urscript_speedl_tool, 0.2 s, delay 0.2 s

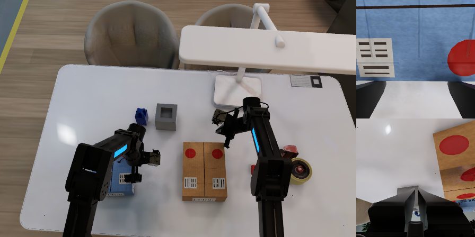R 156 1005 504, -58 79 20, -35 -2 -94, 0. L -171 1048 365, 1 100 -4, -1 4 100, 84. Camera 1104, -1 87 49, 100 1 0

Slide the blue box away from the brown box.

speedl(in_tool([0.000, 0.000, 0.000, 0.00, 0.00, 0.00]), a=5) # right
rq_move(255) # right
speedl(in_tool([0.114, -0.005, 0.002, -0.02, 0.01, 0.07]), a=5) # left
rq_move(0) # left
